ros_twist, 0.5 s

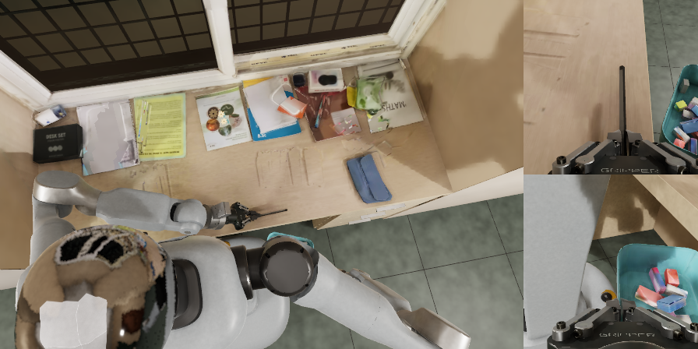R -12 -251 -48, 35 68 -64, 92 -38 9, 3. L 175 -196 35, -1 -70 -71, -100 -4 5, 7. Camera 7 -176 1193, 26 -5 -96, -18 -98 0

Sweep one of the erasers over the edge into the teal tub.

right_twist: {linear: {x: 0.016, y: 0.085, z: 0.169}, angular: {x: 0.00, y: 0.01, z: -0.37}}
right_gripper: {position: 0.000}
left_twist: {linear: {x: 0.114, y: 0.248, z: -0.003}, angular: {x: 0.00, y: -0.05, z: 0.30}}
left_gripper: {position: 0.000}
